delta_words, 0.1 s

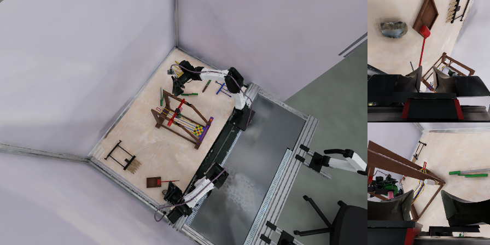R -63 1125 543, -77 34 -54, -18 69 70, 79. L -73 1185 -67, -58 68 45, -52 -73 44, 29. Camera 1298, 1 96 28, 100 -1 0

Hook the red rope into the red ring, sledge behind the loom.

R right 0 tipaway 0 open 1 L left 8 down 13 near 1 tipaway 4 tipleft 8 close 1
